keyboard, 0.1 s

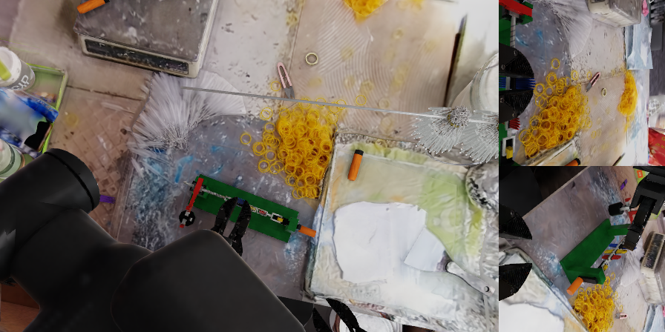R 163 1118 -136, -48 57 66, 81 0 59, 29. L -23 1099 88, 31 53 79, 93 -2 -36, 14. Camera 1229, 0 99 16, 100 0 0

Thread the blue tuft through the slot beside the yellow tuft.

L> f1 x14
